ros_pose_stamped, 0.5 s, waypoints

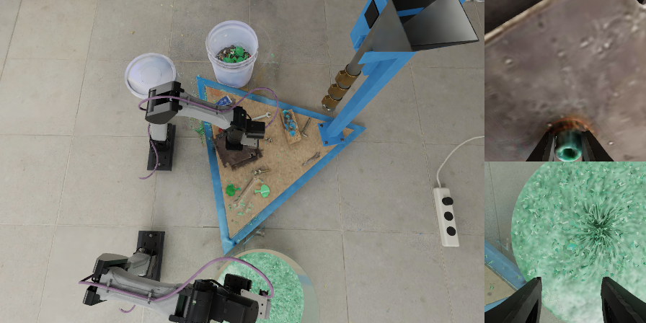R 373 -290 271, 46 -5 -89, -14 -99 -2, 39. L 304 231 57, -9 0 -100, 1 -100 0, 16. Camera 353 -134 1111, -1 27 -96, 100 3 0
right_pose: {position: {x: 0.3728, y: -0.2903, z: 0.2713}, orientation: {x: 0.969, y: -0.073, z: 0.236, w: 0.008}}
right_gripper: {position: 0.0389}
left_pose: {position: {x: 0.3044, y: 0.2310, z: 0.0575}, orientation: {x: -0.999, y: -0.004, z: 0.047, w: 0.002}}
left_gripper: {position: 0.0159}

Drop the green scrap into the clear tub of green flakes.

right_pose: {position: {x: 0.3654, y: -0.2962, z: 0.2855}, orientation: {x: 0.963, y: -0.087, z: 0.252, w: 0.022}}
right_gripper: {position: 0.0399}
left_pose: {position: {x: 0.3248, y: 0.2309, z: 0.0556}, orientation: {x: -1.000, y: 0.000, z: 0.001, w: 0.001}}
left_gripper: {position: 0.0000}
